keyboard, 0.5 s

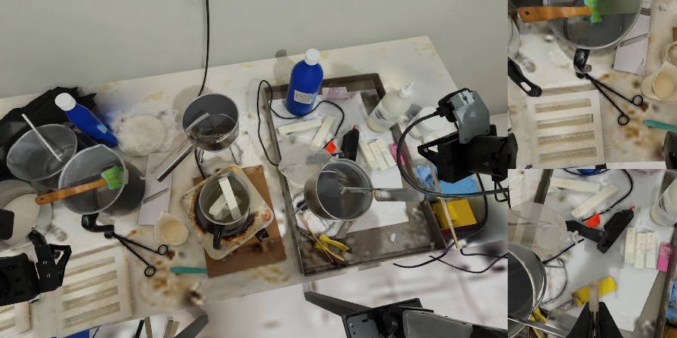R 326 461 220, -24 84 49, 92 3 40, 4. L -362 484 28, -7 88 47, 98 -2 19, 97. Camera 794, 1 93 36, 100 -1 0

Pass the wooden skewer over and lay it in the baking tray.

R> d28 f50 w36 k5 q7 l5 x4
